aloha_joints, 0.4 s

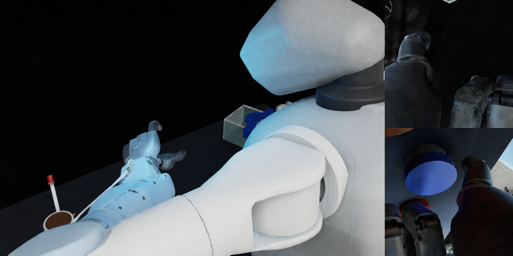R joints 71 -43 -14 118 -123 16 -11, 236 17 46, -12 13 -98, -69 -72 -1, 78, tips -64 -48 200, -63 -138 201, -27 -76 98, -7 -80 92, 11 -87 83. L joints 91 -80 -21 128 -87 -33 -9, 393 108 266, 32 -75 -58, 92 11 37, 79, tips -59 53 199, -60 145 199, -22 76 100, -3 78 94, 16 85 83. Camera -194 547 797, 63 -56 -55, -66 -75 0
[1.584, -1.392, -0.369, 2.242, -1.512, -0.582, -0.160, 0.81, -0.059, 0.053, 0.199, -0.060, 0.145, 0.199, -0.022, 0.076, 0.100, -0.003, 0.078, 0.094, 0.016, 0.085, 0.083, 1.231, -0.757, -0.241, 2.067, -2.139, 0.278, -0.198, 0.82, -0.064, -0.048, 0.200, -0.063, -0.138, 0.201, -0.027, -0.076, 0.098, -0.007, -0.080, 0.092, 0.011, -0.087, 0.083]

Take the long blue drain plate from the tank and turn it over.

[1.584, -1.392, -0.369, 2.242, -1.512, -0.582, -0.160, 0.83, -0.059, 0.053, 0.199, -0.060, 0.144, 0.200, -0.022, 0.076, 0.100, -0.003, 0.078, 0.094, 0.016, 0.085, 0.083, 1.290, -0.802, -0.188, 2.169, -2.064, 0.353, -0.208, 0.40, -0.055, -0.070, 0.199, -0.052, -0.114, 0.199, -0.027, -0.076, 0.098, -0.007, -0.080, 0.092, 0.011, -0.087, 0.083]
